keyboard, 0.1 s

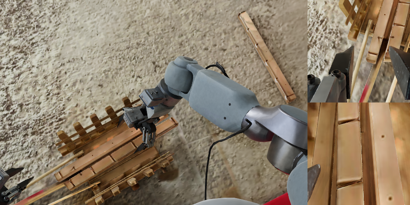R -84 1114 356, -54 77 -34, -54 0 84, 97. L -326 963 217, 43 72 55, 76 4 -65, 35. Camera 1195, 0 92 40, 100 0 0

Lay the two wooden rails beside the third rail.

R> a2 f3 x1 L> x1
